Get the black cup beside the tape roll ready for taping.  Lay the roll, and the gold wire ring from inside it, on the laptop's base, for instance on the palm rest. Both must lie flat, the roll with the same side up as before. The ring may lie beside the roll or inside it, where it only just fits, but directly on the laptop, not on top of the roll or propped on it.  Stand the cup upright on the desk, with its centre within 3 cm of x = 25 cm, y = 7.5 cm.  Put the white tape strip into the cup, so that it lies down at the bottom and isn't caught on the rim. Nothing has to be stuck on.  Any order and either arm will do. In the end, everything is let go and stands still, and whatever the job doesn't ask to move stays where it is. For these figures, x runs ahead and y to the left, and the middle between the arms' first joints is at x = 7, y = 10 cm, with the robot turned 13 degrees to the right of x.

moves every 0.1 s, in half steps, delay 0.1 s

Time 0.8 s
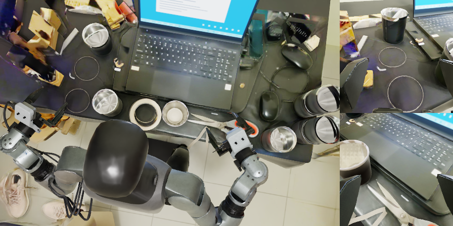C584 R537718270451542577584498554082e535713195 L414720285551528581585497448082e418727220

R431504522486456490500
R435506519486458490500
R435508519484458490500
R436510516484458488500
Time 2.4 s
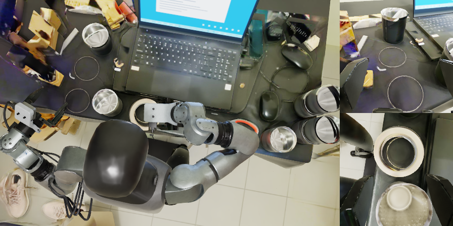C584 R488724275451587505503496600054e545691253 L414720285551528581585497448082e418727220

R464532480490480457492
R474544479490484463494
R488550483495490470500
R498544492499494477500
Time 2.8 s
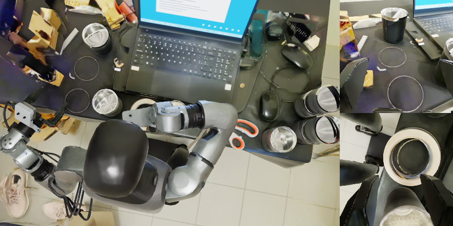C584 R481731271472596496489501599043e531684266 L414720285551528581585497448082e418727220

R497532497503494482500
R497518503503496489500
R499514503504498492500e485478505
R498512507504498494500e489474504
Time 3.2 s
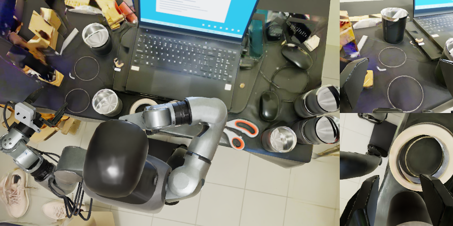C584 R481737269482598494485503599043e525685269 L414720285551528581585497448082e418727220

R496512501503498495500
R494512502
R495510504503498495500
R496510506503498495500e487476504
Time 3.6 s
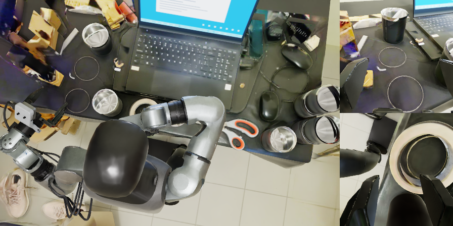C584 R481740268485599494483503598043e524683270 L414720285551528581585497448082e418727220

R497510505504498494500e486470502
R498506507
R496502501
R496496508
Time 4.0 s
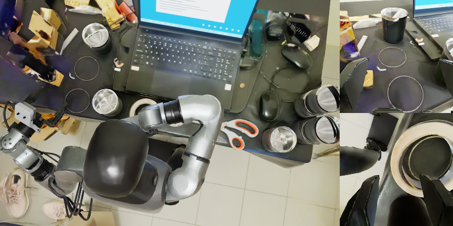C584 R481742268488599495482503598043e522680270 L414720285551528581585497448082e418727220

R496494508
R497494509
R497494509
R497494509
R497494509
R497494509
R497492509
R497492509
R497494509
R497494509
R497494509
R497494509
R497494509
R497494509
R497494509
R497492509
R497492509
